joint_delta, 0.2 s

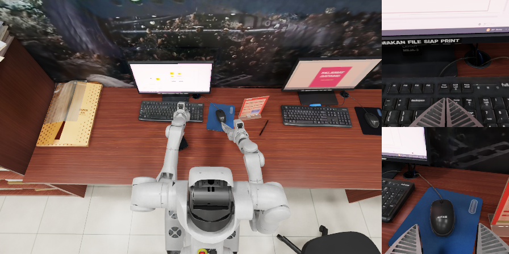R joints -69 -6 -4 -143 -1 -68 9, 521 -160 111, 80 18 -57, 22 -98 0, 78. L joints 44 -6 8 -105 0 62 8, 665 130 46, 77 -4 -64, -5 -100 0, 0. Camera -140 40 1302, 47 3 -88, 2 -100 -2

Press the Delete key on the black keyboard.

R500500500500500500500502 L501501498509499489499500
